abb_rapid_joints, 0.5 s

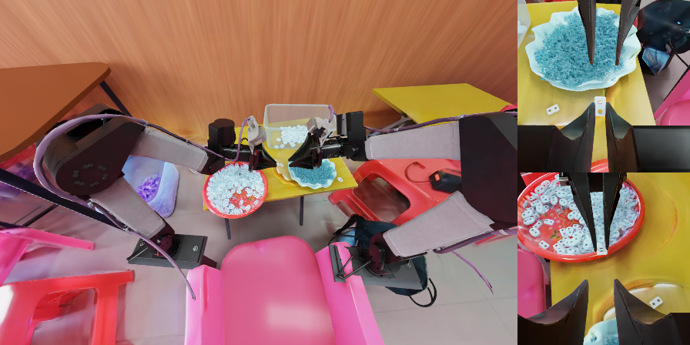R joints 15 92 44 7 -73 -39, 277 -74 120, -3 98 -19, 100 3 -1, 22. L joints -32 97 39 40 50 13, 274 -12 111, 10 -98 -19, -99 -11 0, 9. Camera -90 -5 549, 59 8 -81, 8 -100 -4
T_ROB_R: MoveAbsJ [15.2,92.0,43.8,7.1,-72.8,-39.3], vmax, fine, tool0;
T_ROB_R: g_MoveTo 22.1;
T_ROB_L: MoveAbsJ [-32.1,97.2,39.2,40.4,50.2,13.5], vmax, fine, tool0;
T_ROB_L: g_MoveTo 8.9;

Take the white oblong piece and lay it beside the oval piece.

T_ROB_R: MoveAbsJ [19.9,93.7,42.9,16.9,-71.1,-31.9], vmax, fine, tool0;
T_ROB_R: g_MoveTo 21.7;
T_ROB_L: MoveAbsJ [-32.6,97.2,39.5,40.1,52.0,13.1], vmax, fine, tool0;
T_ROB_L: g_MoveTo 0.0;
